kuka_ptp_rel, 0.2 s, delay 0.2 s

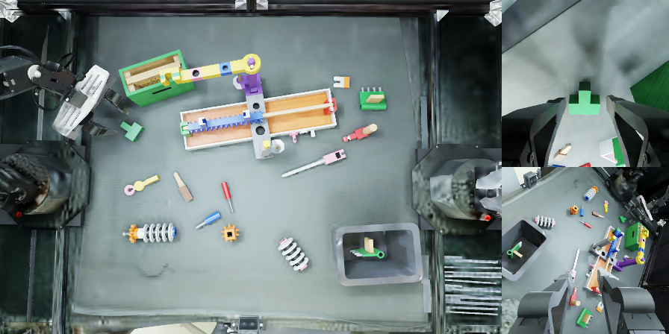R joints -2 -64 31 2 77 136, -6 -297 344, -2 70 -71, 72 50 48, 28. L joints 57 -13 55 -20 48 -79, 144 300 38, -14 -22 -97, 85 -52 0, 42. Camera -5 -7 717, 7 1 -100, 1 -100 0

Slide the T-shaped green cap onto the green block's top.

R: PTP_REL {A1 0.59, A2 0.00, A3 0.00, A4 -0.41, A5 0.00, A6 0.56}
R: GRIP(28.7)
L: PTP_REL {A1 -0.45, A2 0.80, A3 0.43, A4 -0.46, A5 -1.26, A6 0.17}
L: GRIP(41.2)
